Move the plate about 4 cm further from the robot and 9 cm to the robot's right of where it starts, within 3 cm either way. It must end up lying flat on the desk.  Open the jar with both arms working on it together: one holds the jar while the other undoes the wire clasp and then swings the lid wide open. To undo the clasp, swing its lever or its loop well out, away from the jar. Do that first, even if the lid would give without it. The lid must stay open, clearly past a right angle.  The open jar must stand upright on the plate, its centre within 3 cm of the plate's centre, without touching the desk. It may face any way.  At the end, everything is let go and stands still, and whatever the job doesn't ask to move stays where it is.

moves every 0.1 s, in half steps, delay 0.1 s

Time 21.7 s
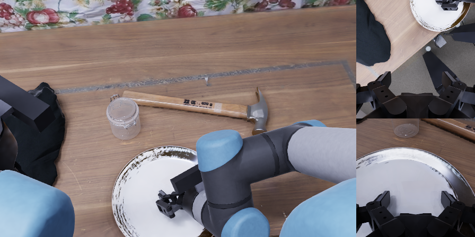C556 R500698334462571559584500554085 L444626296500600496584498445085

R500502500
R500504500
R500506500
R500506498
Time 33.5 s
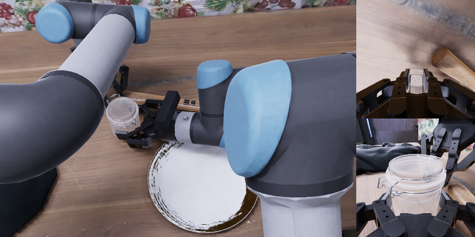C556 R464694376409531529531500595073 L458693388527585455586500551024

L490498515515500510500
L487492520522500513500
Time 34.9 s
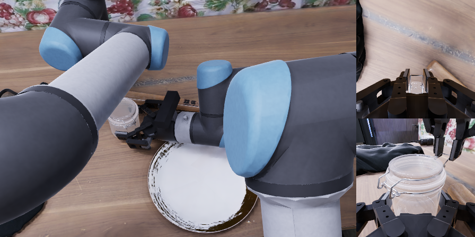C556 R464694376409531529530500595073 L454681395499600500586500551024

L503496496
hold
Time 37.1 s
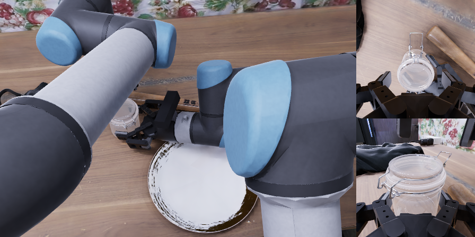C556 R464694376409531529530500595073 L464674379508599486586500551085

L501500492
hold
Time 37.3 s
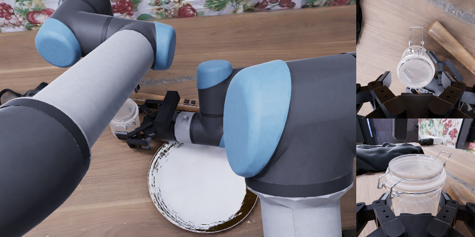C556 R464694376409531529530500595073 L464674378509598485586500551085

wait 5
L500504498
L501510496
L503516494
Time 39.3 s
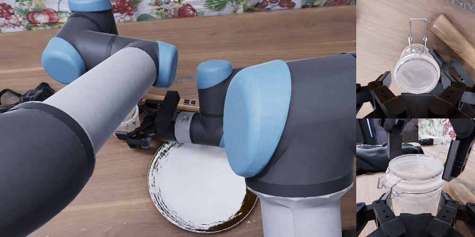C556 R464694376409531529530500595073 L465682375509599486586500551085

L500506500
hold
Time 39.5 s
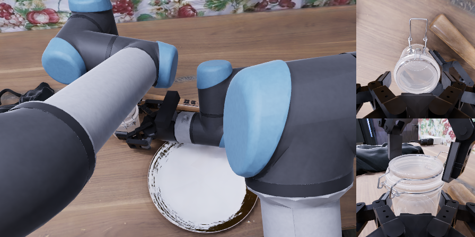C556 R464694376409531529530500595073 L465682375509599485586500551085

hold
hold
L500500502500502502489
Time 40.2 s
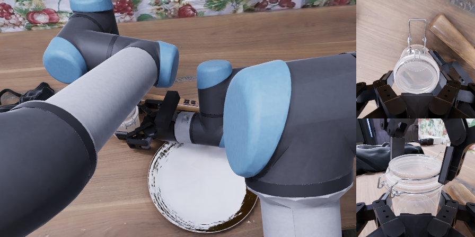C556 R464694376409531529530500595073 L465682375508599485586500550075

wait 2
L500498500
L500496500498500500500
L500490498496500499500
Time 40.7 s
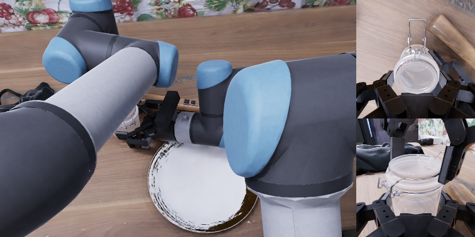C556 R464694376409531529530500595073 L465682375509599485586500550074

L503486496494500497500
L503480494493500495500
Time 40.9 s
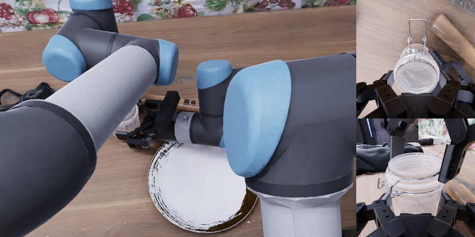C556 R464694376409531529530500595073 L465681375509598483586501550074

L505478493491500495500
L508474489489500494500
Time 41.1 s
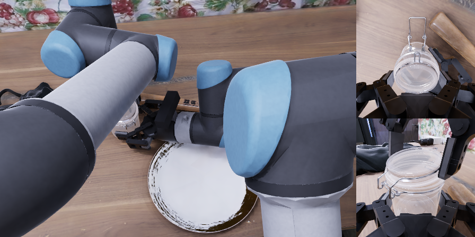C556 R464694376409531529530500595073 L466680375510598481586500550074

L508474485489500494500
L511476481489500492500
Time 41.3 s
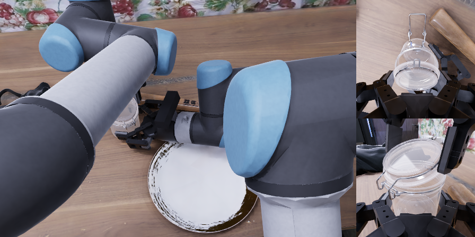C556 R464694376409531529530500595073 L466678374512597478586501550075

L513478480489500492500
L513480478489500492500
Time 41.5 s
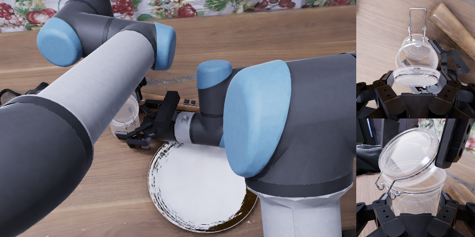C556 R464694376409531529530500595073 L467676372514596475586501550075

L516482474489500492500
L516486472489500492500
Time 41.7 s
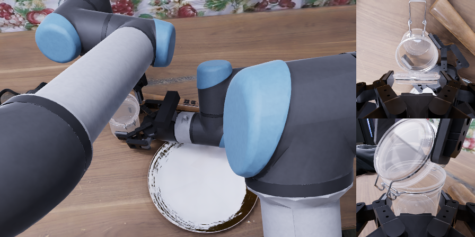C556 R464694376409531529530500595073 L468675371516595472586501551075

L519488470487500492500
L519494470487500494500
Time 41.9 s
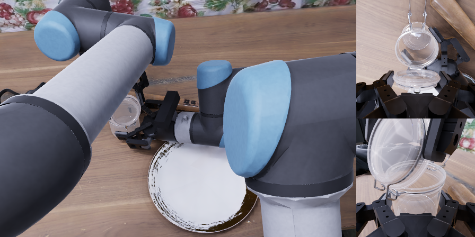C556 R464694376409531529530500595073 L469674368518593469586500551075

L519498470487500494500
L517502470489500494500
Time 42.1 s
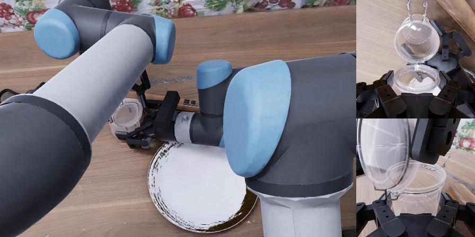C556 R464694376409531529530500595073 L471673366520592465586500551074

L519506470487500492500
L516510472491500495500
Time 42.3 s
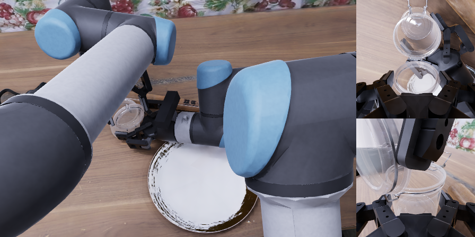C556 R464694376409531529530500595073 L472673363522590462586500551075

L516512474494500497500
L513512480
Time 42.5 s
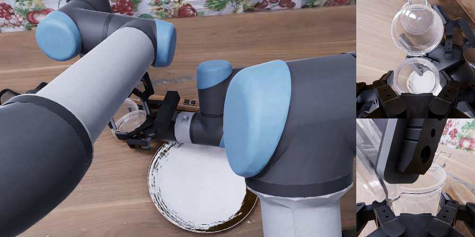C556 R464694376409531529530500595073 L474675361523589460586500551075

L511510483
L506506489
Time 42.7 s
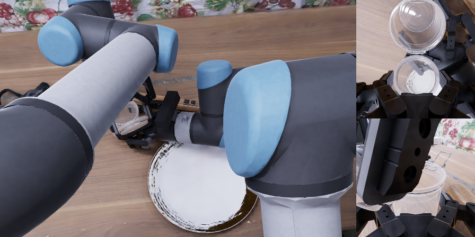C556 R464694376409531529530500595073 L474676360523588460586500551075

L505504491
L503500494
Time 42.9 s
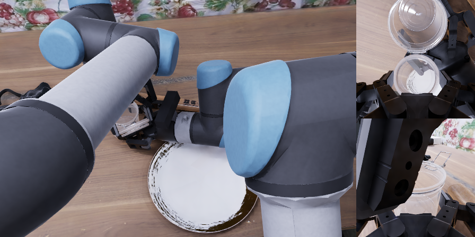C556 R464694376409531529530500595073 L475676359523588460586500551075

L503500496
hold
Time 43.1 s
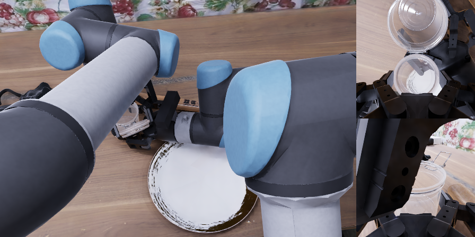C556 R464694376409531529530500595073 L475676359523588460586500551074

hold
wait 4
L500498498500500500511
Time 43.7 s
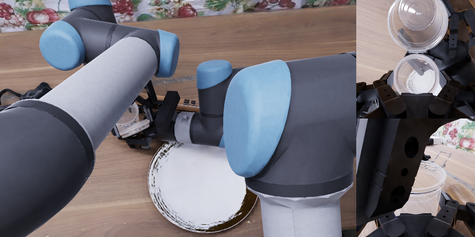C556 R464694376409531529530500595073 L475677359523588460586500551074

L500498500500500500511
L500498500500500500511
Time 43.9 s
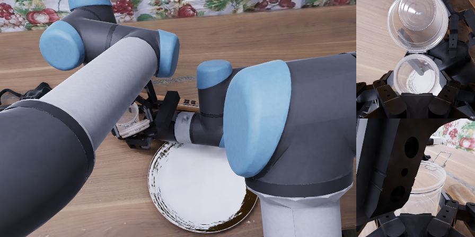C556 R464694376409531529530500595073 L475677359523588460586501551085

L500496502
L497488506
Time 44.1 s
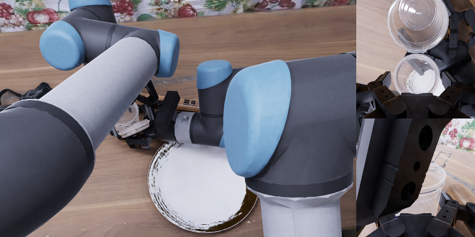C556 R464694376409531529530500595073 L475677359523588459586501551085

L495482509
L489462517
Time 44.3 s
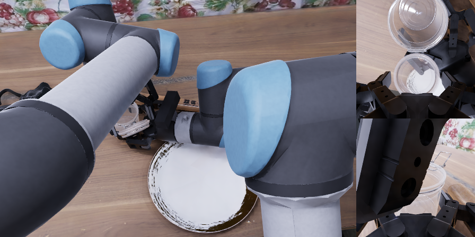C556 R464694376409531529530500595073 L475676359523588459586501551085

L484448524
L475424529
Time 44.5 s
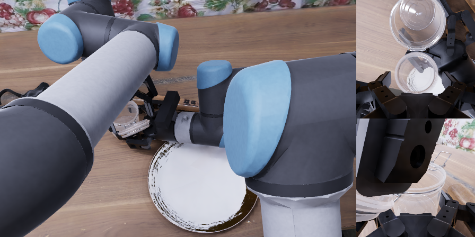C556 R464694376409531529530500595073 L474671361523588459586501551085

L471412530
L468408526
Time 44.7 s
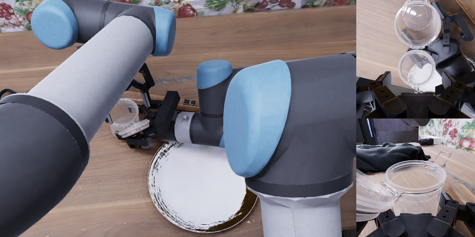C556 R464694376409531529530500595073 L472666363523588459586501551085

L466414521
L472436512
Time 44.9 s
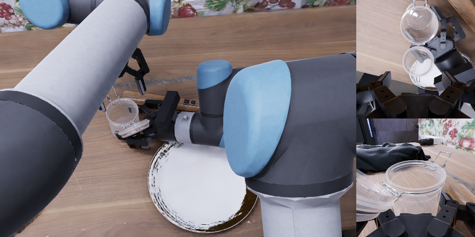C556 R464694376409531529530500595073 L469656365523588459586501551085

L478452509
L489476504
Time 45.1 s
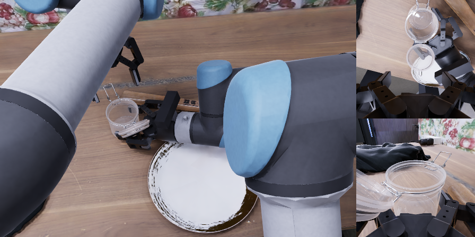C556 R464694376409531529530500595073 L468653365523588459586501551085

L493486505
L495494503
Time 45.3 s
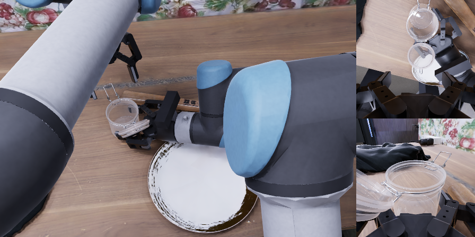C556 R464694376409531529530500595073 L467651366523588459586501551085

L495494503
L495496503
L495496503
L496496501
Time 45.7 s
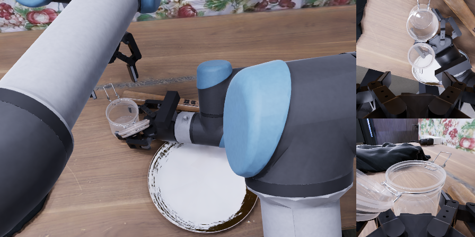C556 R464694376409531529530500595073 L467651366523588459586501551085

hold
hold
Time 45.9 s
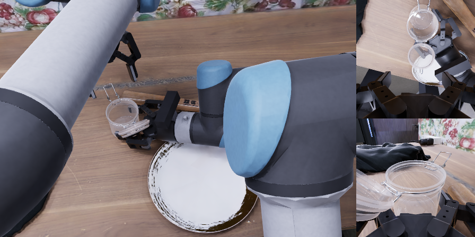C556 R464694376409531529530500595073 L467650366523588460586500551085

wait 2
R502494500
R502486498
R507474495
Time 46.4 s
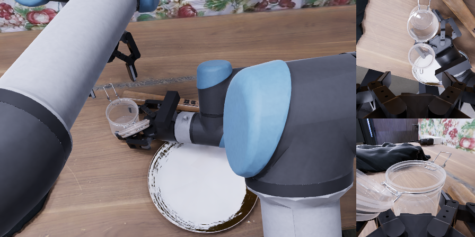C556 R464694375409531529530500595073 L466650366523588460586500551085

R513466492502502500490
R532462478502508500490
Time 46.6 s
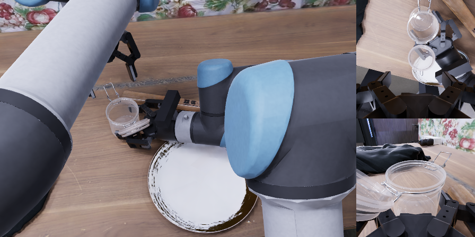C556 R465691375410531529531500595073 L466650366523588460586500551085

R545464468502512500490
R565472455502520500490
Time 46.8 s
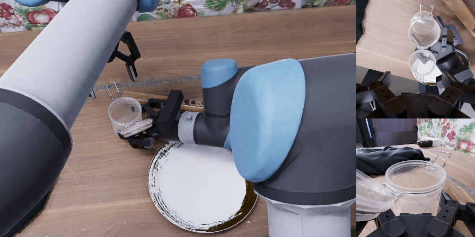C556 R467690373410531531533500594073 L466650366523588460586500551085

R574480450502522500490
R583488444502526502490
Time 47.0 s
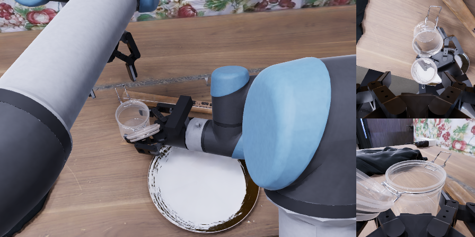C556 R475688367413531539541500591073 L466650366523588460586500551085

R583488444502526502490
R584490442502526500490
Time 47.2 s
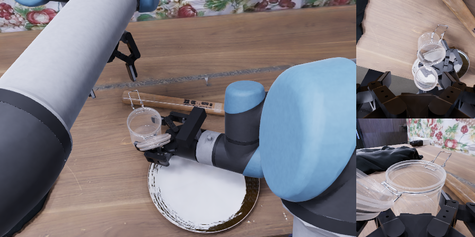C556 R481688363416531544546500589073 L466650366523588460586500551085

R581492443500526500490
R581496445502524500490
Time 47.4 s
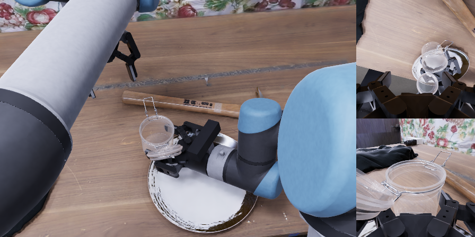C556 R488688357420531551553500585073 L466650366523588460586500551085

R581498445502524500490
R579498447502522500490
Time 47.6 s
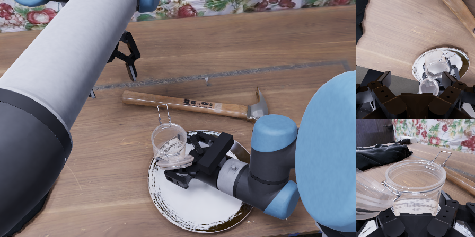C556 R497688351425531558561500579073 L466650366523588460586500551085

R576498449502524500490
R568498453502520500490
